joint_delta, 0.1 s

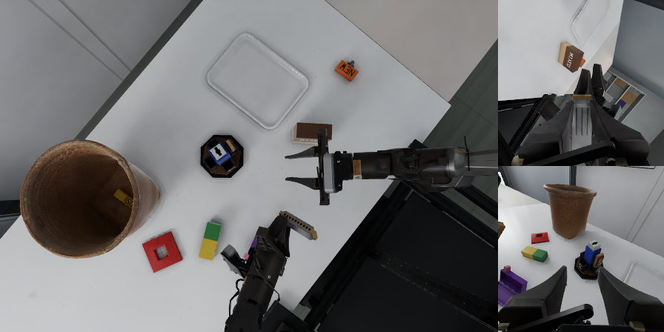R joints 43 74 -29 -2 -19 -3, 290 -56 208, 71 59 -38, 66 -75 8, 44. L joints -16 72 -47 -70 57 -25, 236 55 256, 20 -84 -50, 58 -31 76, 26. Camera 335 44 938, 5 -6 -100, -77 -64 0

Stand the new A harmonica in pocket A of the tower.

R512463529458420423500 L494499503496487500474
